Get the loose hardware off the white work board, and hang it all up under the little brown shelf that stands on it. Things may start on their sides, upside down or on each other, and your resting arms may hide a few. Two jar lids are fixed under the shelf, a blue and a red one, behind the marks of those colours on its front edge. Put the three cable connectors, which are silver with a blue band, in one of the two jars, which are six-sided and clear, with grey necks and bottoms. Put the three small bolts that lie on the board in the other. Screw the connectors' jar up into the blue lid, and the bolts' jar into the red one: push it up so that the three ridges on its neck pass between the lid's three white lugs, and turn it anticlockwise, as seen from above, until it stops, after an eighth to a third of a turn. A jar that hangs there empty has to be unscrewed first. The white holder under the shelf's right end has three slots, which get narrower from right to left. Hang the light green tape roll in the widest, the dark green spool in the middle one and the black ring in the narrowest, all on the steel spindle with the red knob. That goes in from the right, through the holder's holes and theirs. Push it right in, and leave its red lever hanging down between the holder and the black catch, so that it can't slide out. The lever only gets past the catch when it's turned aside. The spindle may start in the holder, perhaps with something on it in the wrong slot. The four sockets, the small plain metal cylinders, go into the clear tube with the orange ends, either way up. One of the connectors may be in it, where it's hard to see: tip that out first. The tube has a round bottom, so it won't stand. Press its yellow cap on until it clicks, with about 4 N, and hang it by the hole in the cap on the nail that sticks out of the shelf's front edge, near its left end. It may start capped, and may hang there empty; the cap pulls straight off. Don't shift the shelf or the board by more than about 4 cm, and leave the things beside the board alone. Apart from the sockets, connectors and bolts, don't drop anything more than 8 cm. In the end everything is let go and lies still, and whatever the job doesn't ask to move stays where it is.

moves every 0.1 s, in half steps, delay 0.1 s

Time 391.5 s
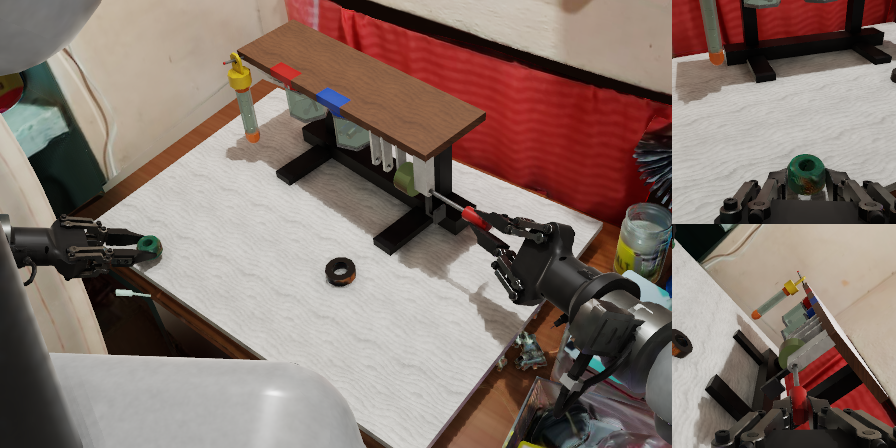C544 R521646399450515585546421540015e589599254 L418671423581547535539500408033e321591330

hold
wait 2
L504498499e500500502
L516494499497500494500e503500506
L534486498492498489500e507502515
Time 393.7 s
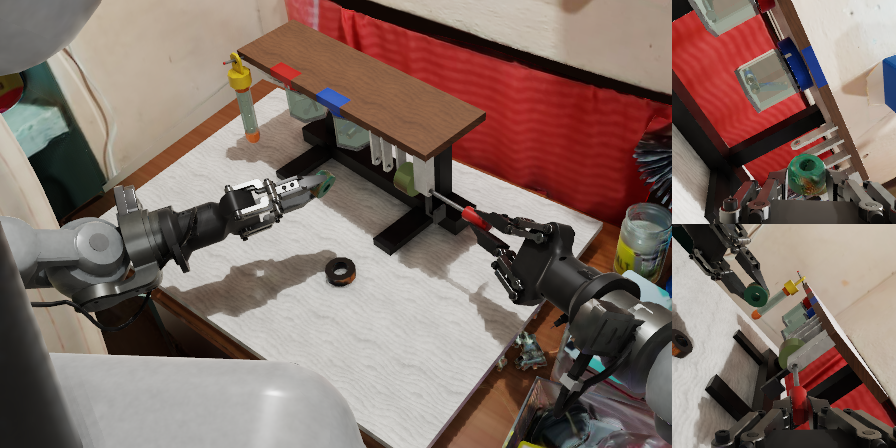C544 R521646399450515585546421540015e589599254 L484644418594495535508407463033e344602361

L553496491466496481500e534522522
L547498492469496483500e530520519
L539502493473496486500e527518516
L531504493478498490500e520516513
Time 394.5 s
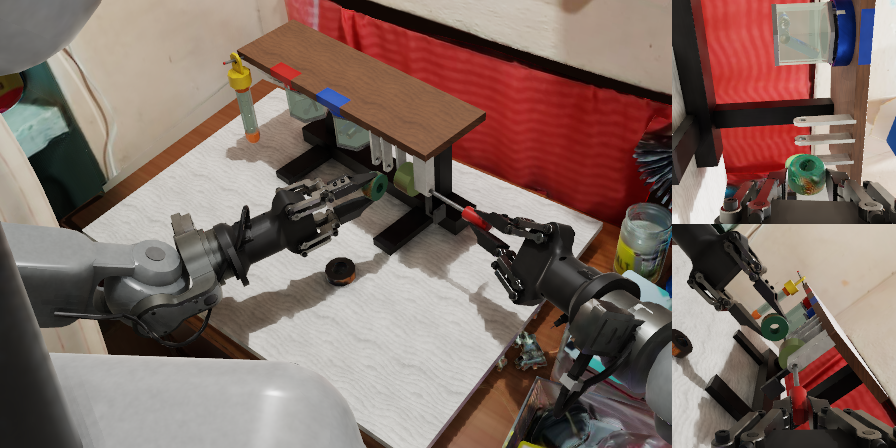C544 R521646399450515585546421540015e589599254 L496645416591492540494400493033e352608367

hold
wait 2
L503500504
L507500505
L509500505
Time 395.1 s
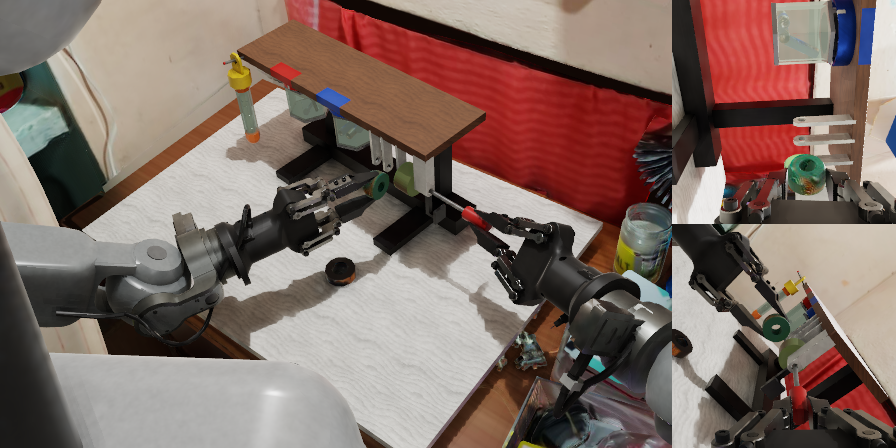C544 R521646399450515585546421540015e589599254 L497644417591492540494400493033e353608367

L509500507
L507500507
L505500505
L503500506
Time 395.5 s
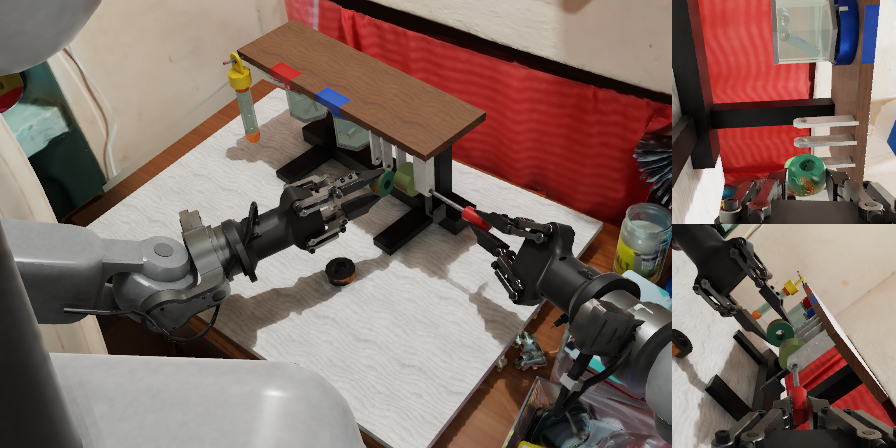C544 R521646399450515585546421540015e589599254 L498644417591492540494400493033e354608368

L503500506
L503500504
L502500500
L502500500
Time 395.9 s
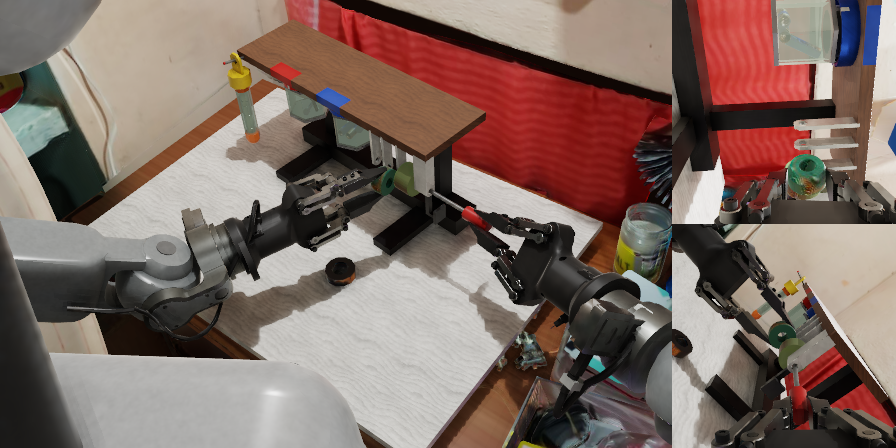C544 R521646399450515585546421540015e589599254 L499645418591492540494400493033e355608368

hold
L502500502
L502500502500504500500
L502500502500508500500e507488507
L503498504500508500500e508486509
L505498505502512500500
L505498505502518500500
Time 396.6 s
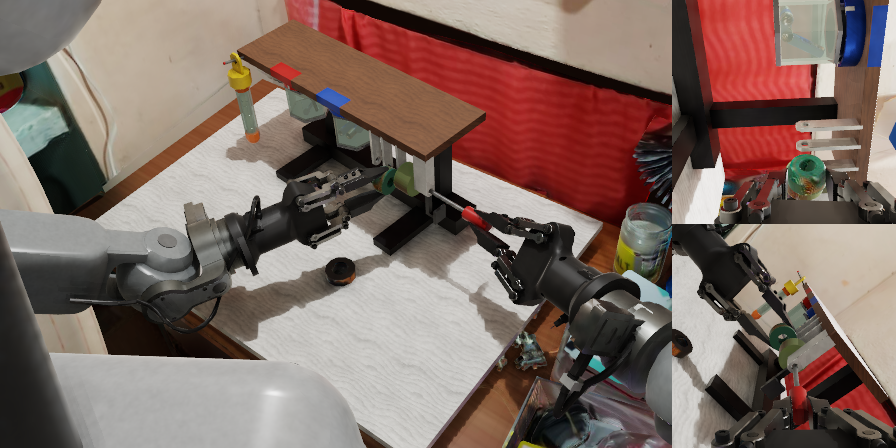C544 R521646399450515585546421540015e589599254 L500645419594492534493400494033e356607369

L503500508502518502500
L503500508502514502500
L503500506500508500500
L500500502
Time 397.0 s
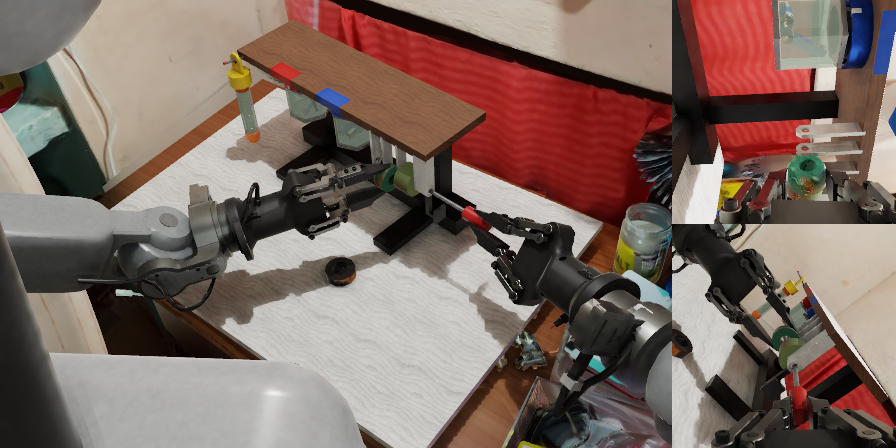C544 R521646399450515585546421540015e589599254 L500645420597492524493400495033e358606371

hold
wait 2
L503498504
L507498507502498502500
L510498510
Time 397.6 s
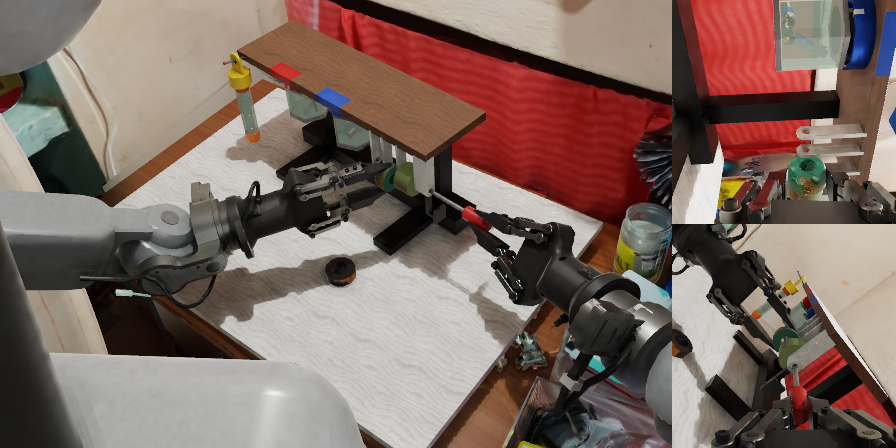C544 R521646399450515585546421540015e589599254 L501645420597492525494400494033e359606371

L510498508
L510498508
L510498508
L507498507
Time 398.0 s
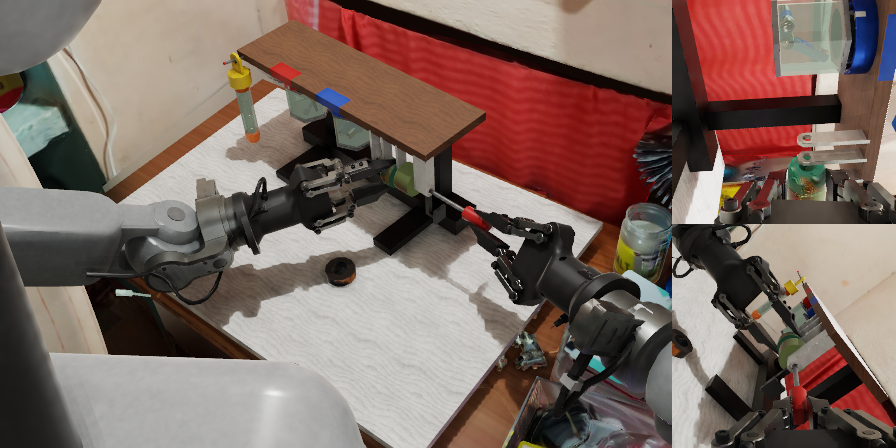C544 R521646399450515585546421540015e589599254 L503645422597493525494400494033e360606372

L503500504
hold
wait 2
R497500505
R493500509
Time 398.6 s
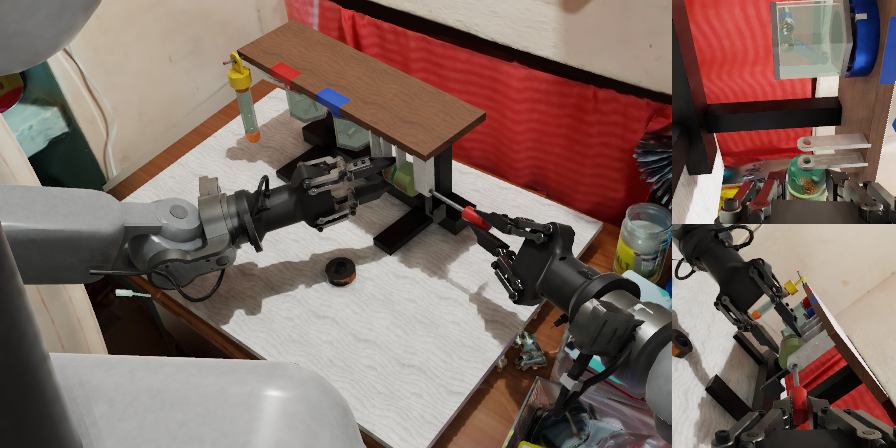C544 R521646399450515585545421540015e589599255 L503645422597493525494400494033e361606372

R490500512
R490500512
R490500512
R492500512
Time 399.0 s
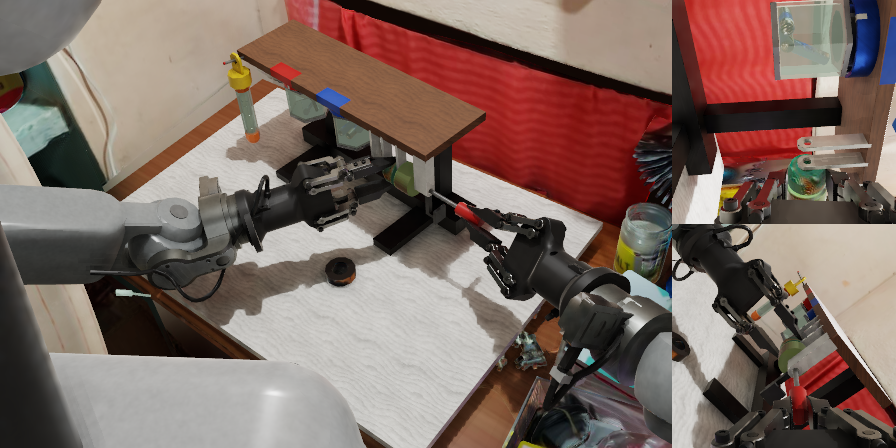C544 R519646401450515585546421540015e590598258 L503645422597493525494400494033e361606372

R495500507
R495500507
R493500509
R493500507
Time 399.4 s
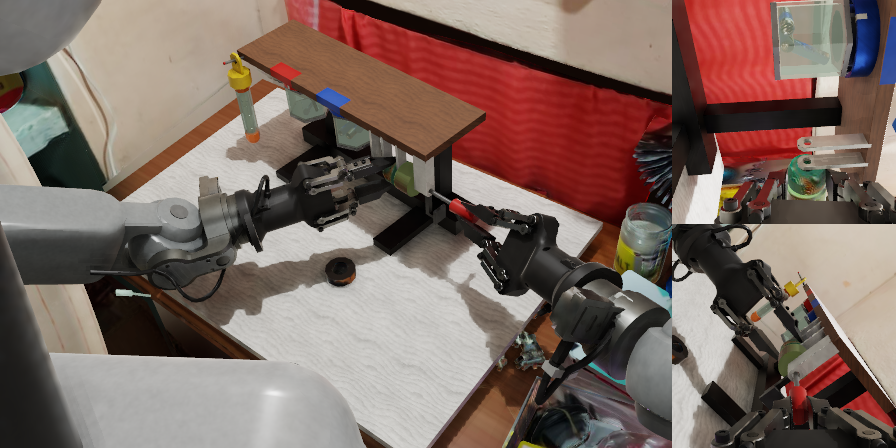C544 R517646403450515585546421540015e591597261 L503645422597493525494400494033e361606372

R497500505
hold
hold
hold
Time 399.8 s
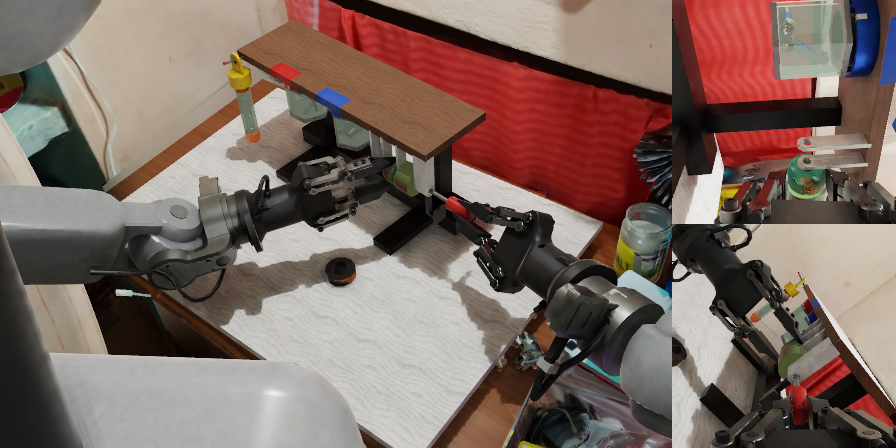C544 R517646403450515585545421540015e592596263 L503645422597493525494400494033e361606372

hold
L500500500500500500514
L500500500500500500510
L500500500500500500507
hold
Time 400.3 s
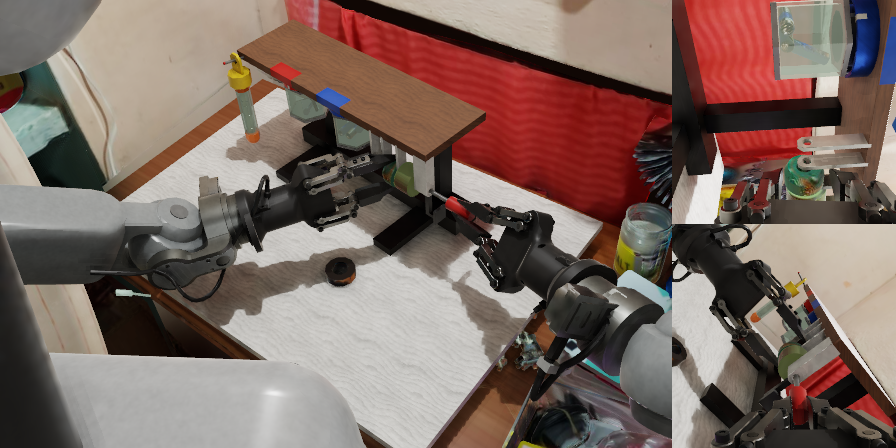C544 R517646403450515585545421540015e592596263 L503645422597492525494400494043e361606372

L493500493
L488500490
L488500488
L490500490
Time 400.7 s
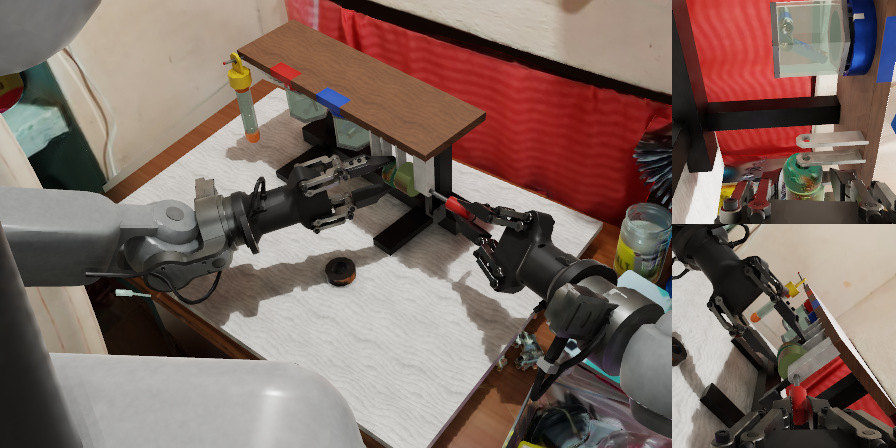C544 R517646404450515585545421540015e592596263 L501645421596493525494400494043e360606372

L492500489
L492500491
L492498491
L490498492
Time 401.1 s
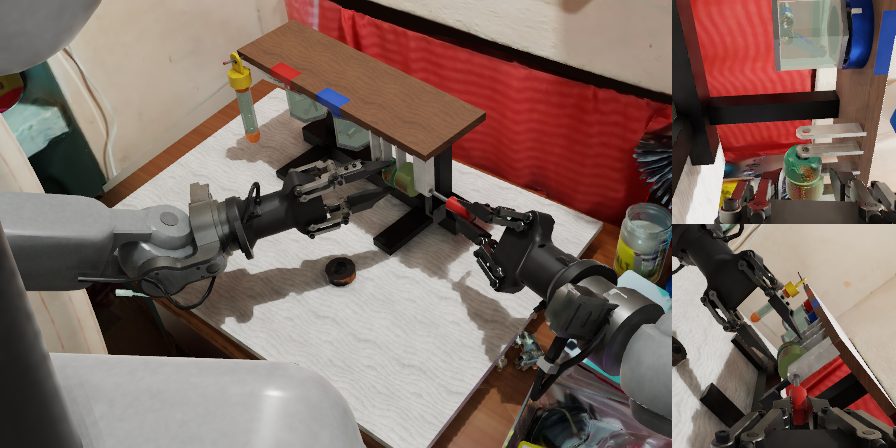C544 R517646404450515585545421540015e592596263 L500645419597493525494400494043e358605371

L493498495
hold
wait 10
L502502498e500500500
L502504487505504503500e498498498
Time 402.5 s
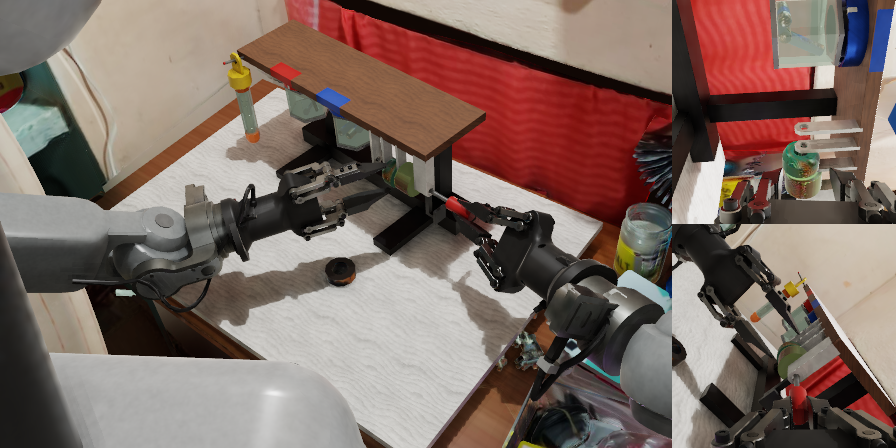C544 R517646404450515585545421540015e592596263 L499644419596492525494400494043e357605370

L504508475512508510500e496492499
L502510465519512515500e491488497
L501514457525516518500e489484498
L498520454528518522500e489482496
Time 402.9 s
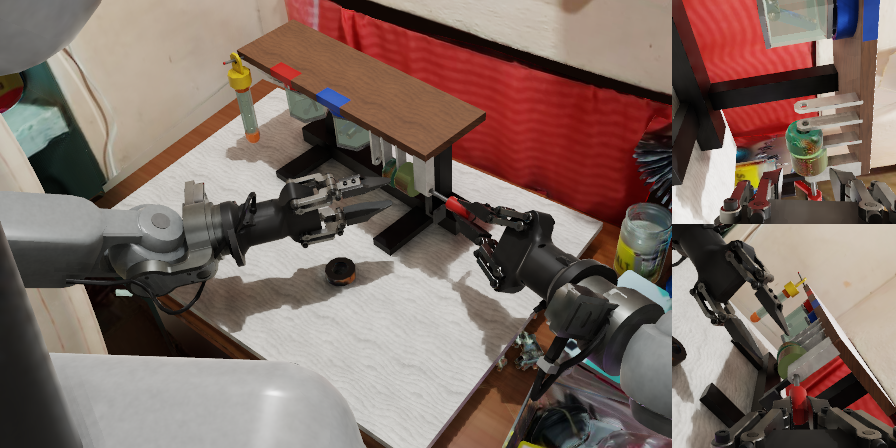C544 R517646404450515585545421540015e592596263 L500647411599500516503402480043e355602370

L494526452533518525500e487478496
L488532453539520526500e487476494
L481538459541520527500e485476495
L474540468544518529500e484476493
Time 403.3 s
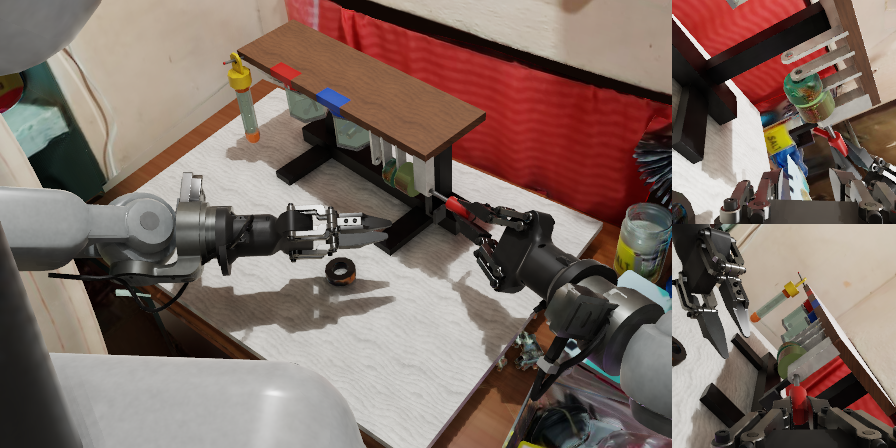C544 R517646404450515585545421540015e592596263 L497655401599517504516414452043e353598369

L471538475546518531500e482474491
L467538485548518530500e484474491
L465534496549518528500e484476491
L463530506549514526500e484476491
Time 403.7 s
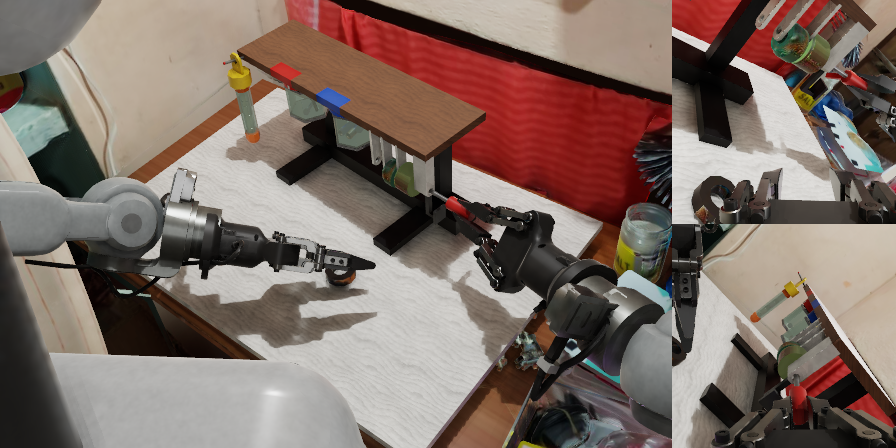C544 R517646404450515585545421540015e592596263 L490664398593538501524442422043e349593367

L462524513547512524500e484476489
L465518518544512521500e486480490
L468510524542512519500e488482490
L472504525539510516500e488484490
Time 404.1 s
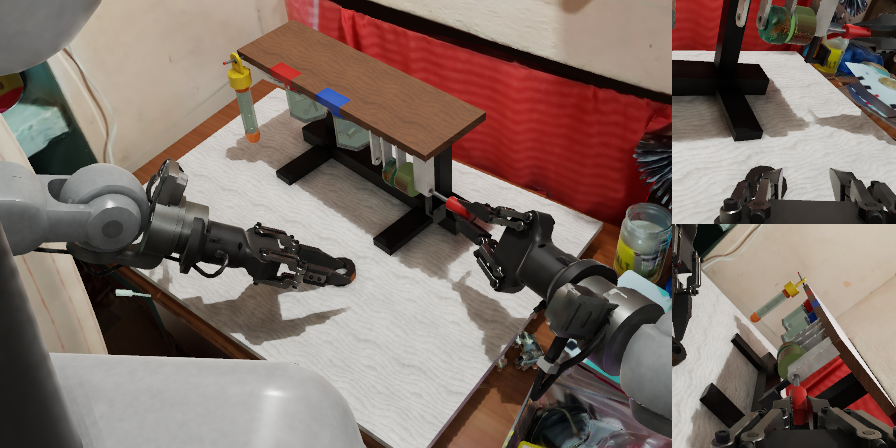C544 R517646404450515585545421540015e592596263 L482668402586551508523476406043e347589365

L476500524533506513500e490486492
L481500520526504512500e493488493
L488498514520504509500e495492495
L493496507511504504500e497496496
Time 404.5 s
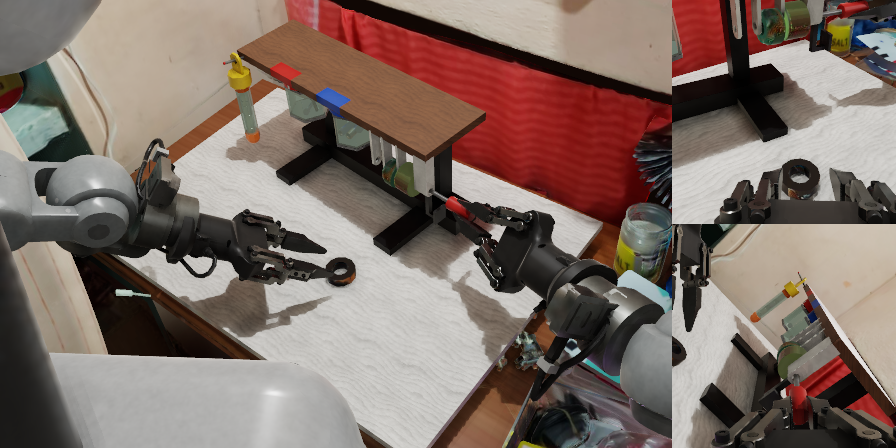C544 R517646404450515585545421540015e592596263 L478668406582556515520498402043e345586363

L497498505e498498498
hold
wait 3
L505508503500500500510
L511514502500500500510
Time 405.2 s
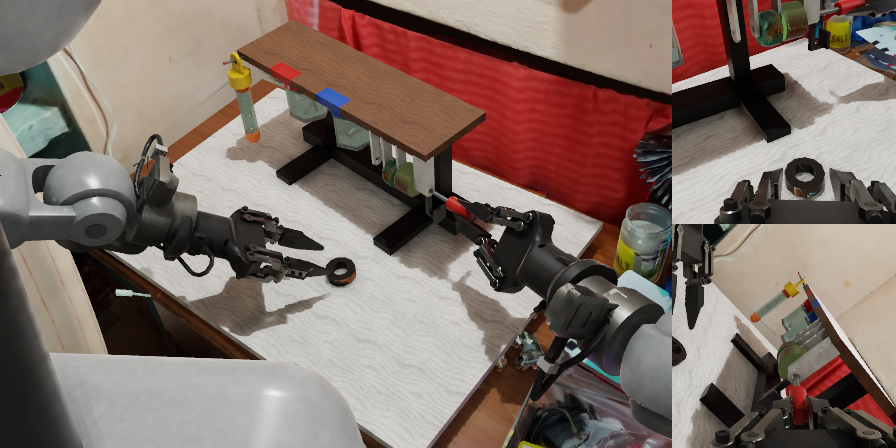C544 R517646404450515585545421540015e592596263 L478669407581556516519500402046e345586363

L513520502500498500506
L511520502
L511520502
L511522502
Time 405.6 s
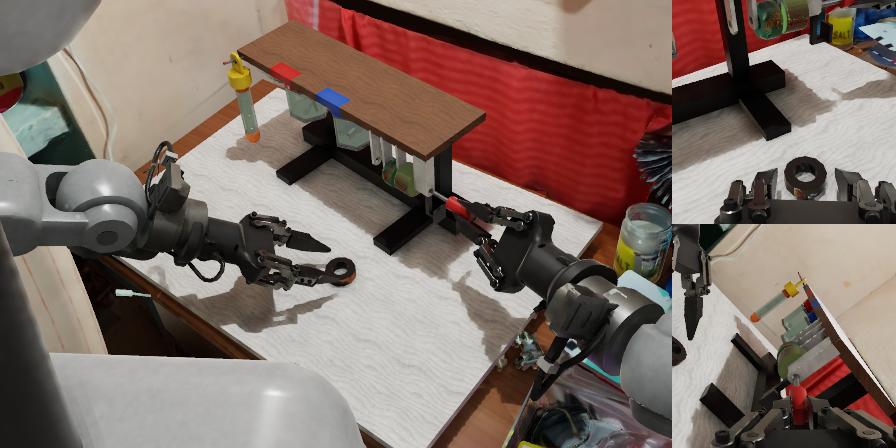C544 R517646404450515585545421540015e592596263 L481672407581556516520500402052e347588365

L511522502
L511522502
L506514501
L502508500
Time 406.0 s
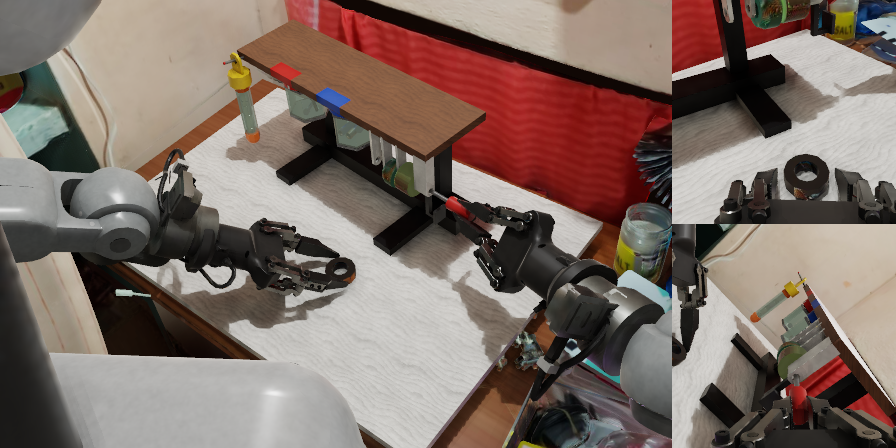C544 R517646404450515585545421540015e592596263 L483675408581556516520500402052e350590367

L498504500500500500494
L500504500500500500494
L500504500500500500488
L500504498498500500488
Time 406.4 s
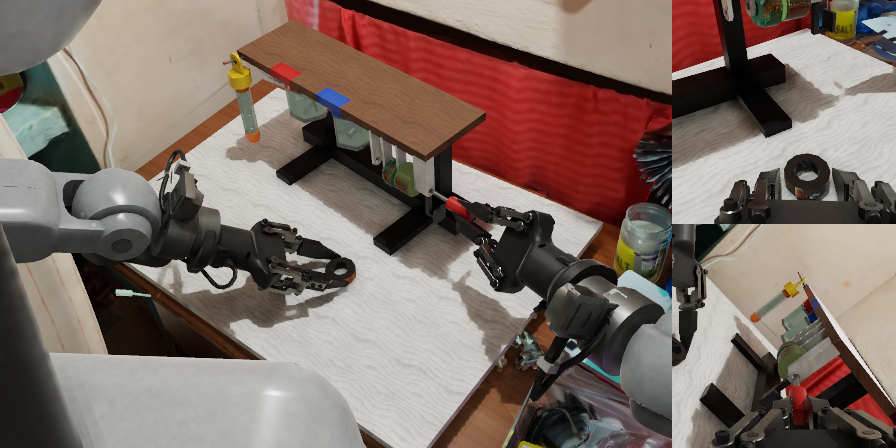C544 R517646404450515585545421540015e592596263 L483675408581556516520500402044e350590367

L498504498498500500488
L498502498500500500488
L500502498500500500494
L500504498500500500494
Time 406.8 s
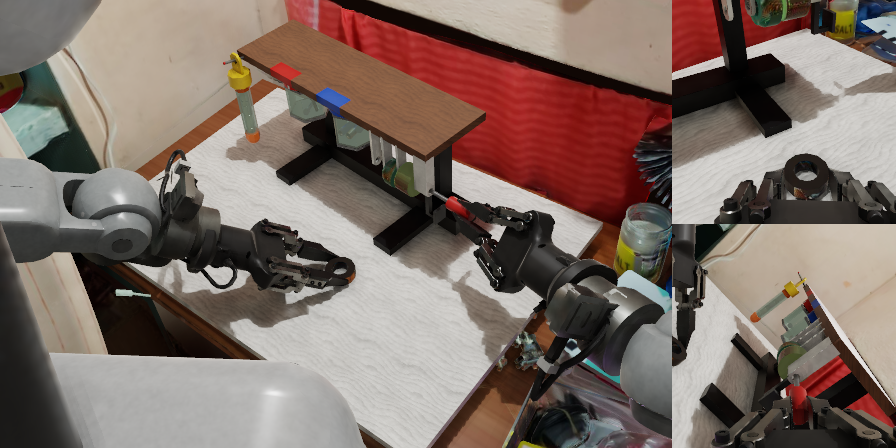C544 R517646404450515585545421540015e592596263 L483675408582556516520500402039e350589367

L500484498500500500494
L500464498500500500504
L500466500
L502486500
